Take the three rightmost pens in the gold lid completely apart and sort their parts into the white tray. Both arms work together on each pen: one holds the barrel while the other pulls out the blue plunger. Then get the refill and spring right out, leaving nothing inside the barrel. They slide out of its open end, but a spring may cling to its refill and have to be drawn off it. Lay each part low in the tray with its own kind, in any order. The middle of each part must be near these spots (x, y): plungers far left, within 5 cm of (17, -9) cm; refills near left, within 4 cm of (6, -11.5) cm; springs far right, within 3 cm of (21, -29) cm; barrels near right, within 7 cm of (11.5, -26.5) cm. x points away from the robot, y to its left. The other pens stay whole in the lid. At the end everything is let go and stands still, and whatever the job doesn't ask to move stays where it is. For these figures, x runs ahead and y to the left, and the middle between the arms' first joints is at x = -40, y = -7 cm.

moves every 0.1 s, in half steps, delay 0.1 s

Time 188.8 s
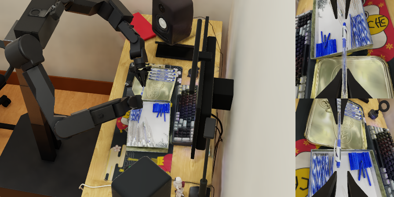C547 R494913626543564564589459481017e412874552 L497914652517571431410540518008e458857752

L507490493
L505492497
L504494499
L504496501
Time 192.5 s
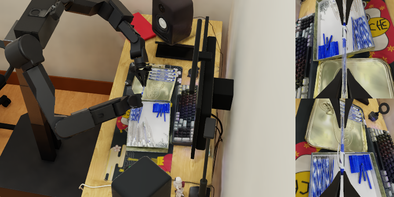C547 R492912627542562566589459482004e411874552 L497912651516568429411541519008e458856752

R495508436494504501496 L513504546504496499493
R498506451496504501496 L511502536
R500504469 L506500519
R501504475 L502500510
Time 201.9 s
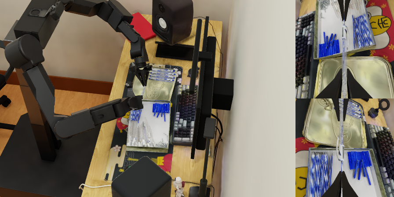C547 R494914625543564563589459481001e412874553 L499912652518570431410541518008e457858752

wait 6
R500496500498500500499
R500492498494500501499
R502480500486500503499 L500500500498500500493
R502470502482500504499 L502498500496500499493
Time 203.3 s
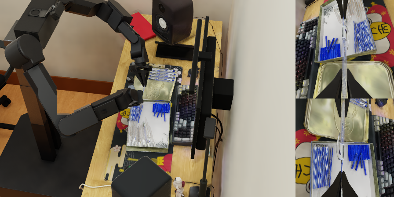C547 R494908623539581543592461490001e418871555 L499911650517561423410542513008e456860752

R503456524472496504499 L500506508473498508493
R505458524474496503499 L502508508471498508493
R502460518478496502499 L500508508471498508493
R500460510480496502499 L502510508473498508493
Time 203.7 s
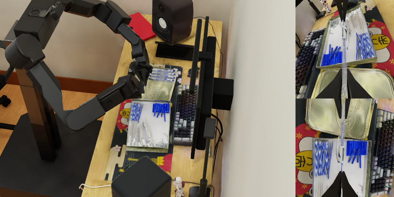C547 R494902626535590526593464498001e426866558 L498910650513542410408539505008e453863754

R498460490486498501499 L502512508477498507493
R498460478492498500499 L506510507479498506493
R492460463 L503510505485498505493
R493460446e491442445 L505514503489496504493
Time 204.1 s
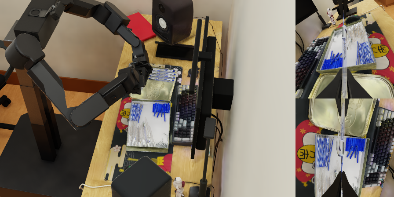C547 R493895624533592520594466502001e429860556 L498910652512528405407536499008e451865754

R491460436e485436438 L502512500492498502493
R491460435 L502510500
R488468449 L502502498
R489470455 L499502494
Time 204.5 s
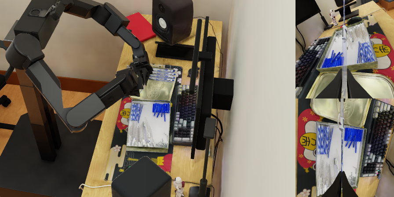C547 R491889614534592519594465502001e427852548 L499911652513526404407535497008e450866754

R493474465e487458466 L499502494
R496480470e490456471 L499502494
R496486478 L499502496
R494496489
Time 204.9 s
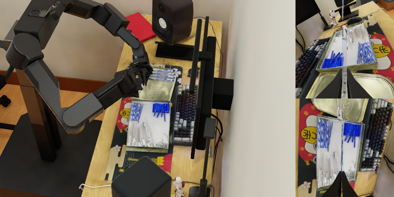C547 R491885609535592519593464502001e425847544 L498911652513525404406535497008e450866754

R495498495
R497498495
R497498495
R497498495
R496498493
R499498494
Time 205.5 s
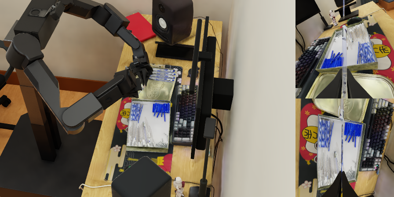C547 R490886608534592519594465502001e425846543 L499911652513525404406535497008e450866753

hold
hold
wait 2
R498512502506500501499 L503502495508496500493
R499526504513502502499 L508502488516492497493
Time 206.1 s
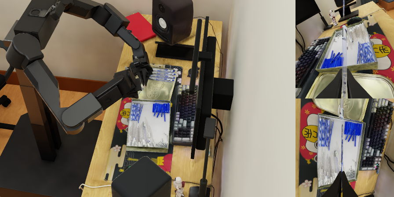C547 R490885609534591522594465502001e423848543 L499913652514529405407535497008e450867753

R496566503523506502499 L512494477521488494493
R493600504536510505499 L513486463525488493493
R486632501545512511499 L514480456525488493493
R490640500549514510499 L518476456527486491493
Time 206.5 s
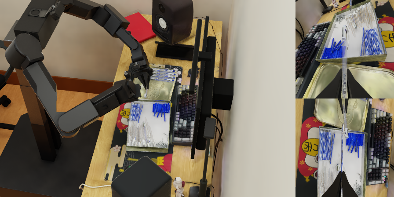C547 R489900614535583544593465492001e417857544 L502918649526549417408538494008e451868751

R492630500540514514499 L522470459526488489493
R492618502528512517499 L520472459524488489493
R500584512515508513499 L518476466518490490493
R501564514504504511499 L508480470513496493493
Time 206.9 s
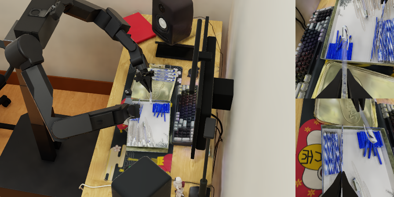C547 R488920613532574559595476479001e411867546 L506916644538562431411544491008e454869745

R498546511500502508499 L509484482509498494493
R495538507499500506499 L511480485505500495493
R495528507 L509482492
R495524507 L507482493
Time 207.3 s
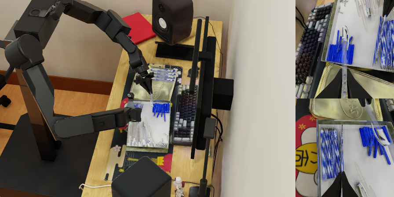C547 R489925613531574559595478478001e412869548 L507916642539565435411546492008e456869742

R496518509498500502514 L505486495
R494514511500500502511 L505486495
R494514511500500502509 L505486495
R494514511 L505488495
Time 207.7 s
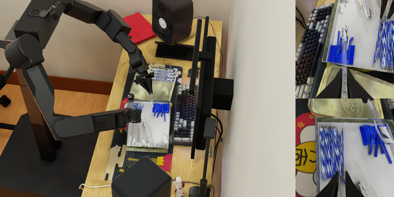C547 R489925613531574559595478478011e412869549 L508915642540565435412547493008e456869742

R494512511 L501492496
R498510509 L500496498
R498506502
hold
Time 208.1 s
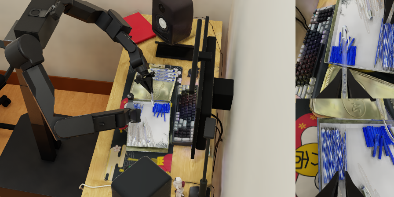C547 R488927614530574559595479478011e412870549 L508914641540565435412547493008e456868742

hold
hold
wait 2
R499484496 L503500485504498499493
R496468493 L509500472505498497493
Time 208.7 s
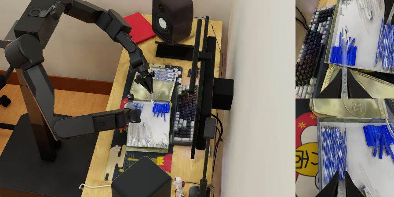C547 R488927614530576558595479478011e411870548 L508915641540566436412547493008e457868739

R491440475504498497500 L512496447505498497493
R490418453501498494500 L519502441507496496493
R488430398499500486511 L522506438509496496493
R488442372502500477511 L524508436511494496493
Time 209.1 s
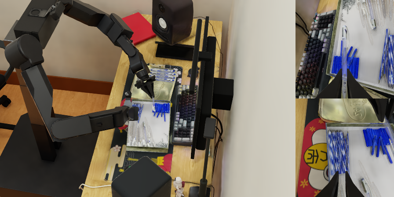C547 R485917609530572562595477480015e407865543 L510913629543567439414550495008e461868729

R482462351498500480506 L525508432513494495493
R476470350498500482500 L522510428516496497493
R477476374499500486500 L523512424518496496493
R478482390500502488500 L525516421522494496493
